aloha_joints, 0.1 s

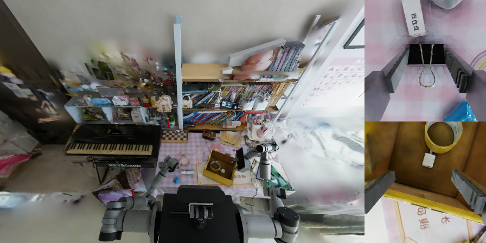R joints 145 -67 -97 -81 52 125 -64, 426 -307 148, 8 35 -93, 99 -12 3, 66. L joints -107 -107 128 -94 12 109 -41, 447 188 22, 22 2 -98, 9 -100 0, 39. Camera -112 44 1203, 70 4 -72, 4 -100 -2
[-1.868, -1.866, 2.235, -1.646, 0.203, 1.899, -0.722, 0.42, 2.531, -1.164, -1.690, -1.409, 0.900, 2.187, -1.109, 0.71]

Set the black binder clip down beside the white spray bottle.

[-1.883, -1.885, 2.245, -1.668, 0.205, 1.946, -0.723, 0.23, 2.531, -1.164, -1.690, -1.409, 0.900, 2.187, -1.109, 0.72]
